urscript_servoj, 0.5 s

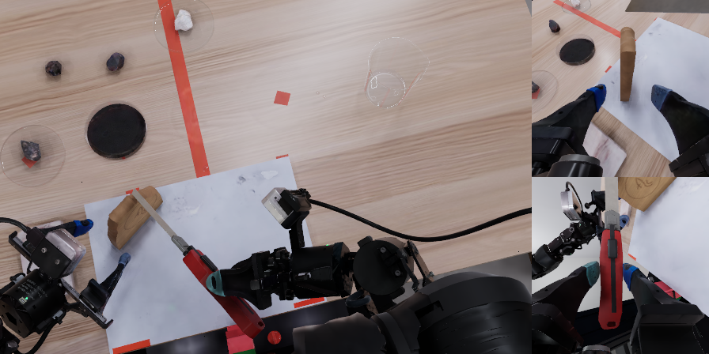R joints -26 10 -4 96 70 26 -65, 131 6 127, 17 91 -37, 12 -40 -91, 30. L joints 6 -45 37 69 -13 -26 -24, 225 136 59, 50 -70 -51, -81 -58 -1, 59. Camera 43 -29 912, 24 -6 -97, -24 -97 0
servoj([-0.4565, 0.1807, -0.0691, 1.6708, 1.2145, 0.4550, -1.1380]) # right
rq_move(175) # right
servoj([0.1060, -0.7797, 0.6424, 1.2037, -0.2210, -0.4536, -0.4223]) # left
rq_move(96) # left

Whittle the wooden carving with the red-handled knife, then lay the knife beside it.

servoj([-0.5135, 0.2254, -0.1011, 1.8763, 0.8602, 0.4118, -0.9944]) # right
rq_move(255) # right
servoj([0.2605, -1.0126, 0.6371, 1.3461, -0.3376, -0.3996, -0.5330]) # left
rq_move(93) # left
